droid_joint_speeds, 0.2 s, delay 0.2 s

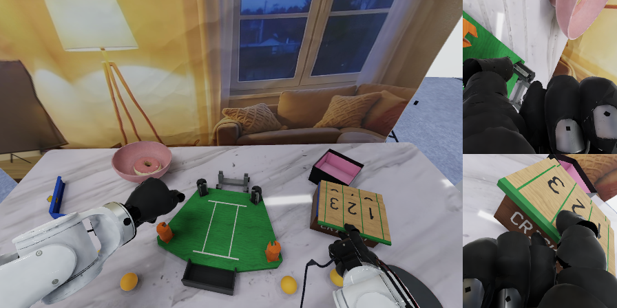R joints -111 -81 85 -114 64 4 -63, 414 -291 97, 100 -9 0, 0 -1 100, 28, tips -57 -111 190, -46 -149 201, -50 -116 104, -25 -109 113, -14 -106 107. L joints 74 -32 -44 -116 87 -3 -21, 466 177 159, 43 10 -90, 79 -52 32, 31, tips -23 118 209, -10 147 209, -23 116 122, -2 109 119, 11 106 111. Camera 164 -9 619, 72 1 -69, 0 -100 -2

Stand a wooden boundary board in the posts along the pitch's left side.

[0.09, 0.00, 0.01, 0.07, 0.02, 0.03, -0.01, 0.66, 0.000, 0.000, 0.000, 0.000, 0.000, 0.000, 0.000, 0.000, 0.000, 0.000, 0.000, 0.000, 0.000, 0.000, 0.000, 0.00, 0.00, 0.00, 0.00, 0.00, 0.00, 0.00, 0.65, 0.000, 0.000, 0.000, 0.000, 0.000, 0.000, 0.000, 0.000, 0.000, 0.000, 0.000, 0.000, 0.000, 0.000, 0.000]
